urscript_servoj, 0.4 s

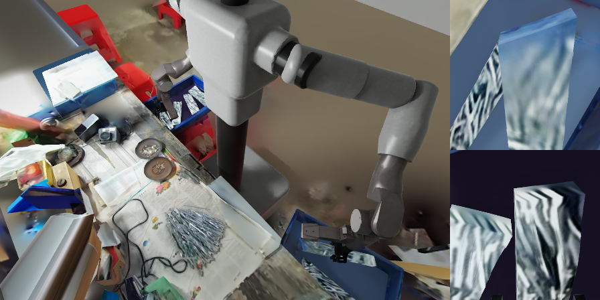R joints -42 12 25 -91 -79 -9 49, 69 -469 -101, 5 -21 -98, 97 -21 9, 57. L joints 72 46 -40 -95 12 8 -57, 43 565 31, -2 -5 -100, -77 -63 5, 32. Camera 468 500 892, -40 -45 -80, -75 66 0
servoj([-0.7324, 0.2109, 0.4329, -1.5874, -1.3799, -0.1501, 0.8623]) # right
rq_move(48) # right
servoj([1.2646, 0.8069, -0.6904, -1.6634, 0.2027, 0.1483, -0.9928]) # left
rq_move(139) # left

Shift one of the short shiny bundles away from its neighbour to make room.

servoj([-0.6585, 0.2424, 0.3736, -1.4935, -1.3972, -0.1062, 0.8746]) # right
rq_move(92) # right
servoj([1.1356, 0.9150, -0.7787, -1.7645, 0.0058, 0.4625, -1.2291]) # left
rq_move(255) # left
